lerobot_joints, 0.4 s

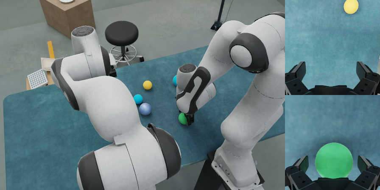R joints 13 0 8 -171 0 164 67, 267 -146 35, -10 -4 -99, -99 2 10, 85. L joints -1 -41 1 -154 -1 113 45, 327 245 309, 0 -2 -100, -100 0 0, 85. Camera -383 308 1180, 59 -21 -78, -34 -94 0
{"right_j1.pos": 13.2, "right_j2.pos": -0.4, "right_j3.pos": 8.0, "right_j4.pos": -170.7, "right_j5.pos": -0.2, "right_j6.pos": 164.0, "right_j7.pos": 67.1, "right_grip.pos": 100, "left_j1.pos": -0.8, "left_j2.pos": -41.1, "left_j3.pos": 0.8, "left_j4.pos": -154.2, "left_j5.pos": -0.6, "left_j6.pos": 113.1, "left_j7.pos": 45.0, "left_grip.pos": 100}

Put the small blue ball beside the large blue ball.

{"right_j1.pos": 13.9, "right_j2.pos": -6.2, "right_j3.pos": 8.1, "right_j4.pos": -171.1, "right_j5.pos": 2.4, "right_j6.pos": 158.9, "right_j7.pos": 65.4, "right_grip.pos": 100, "left_j1.pos": -0.8, "left_j2.pos": -41.1, "left_j3.pos": 0.8, "left_j4.pos": -154.2, "left_j5.pos": -0.6, "left_j6.pos": 113.1, "left_j7.pos": 45.0, "left_grip.pos": 100}
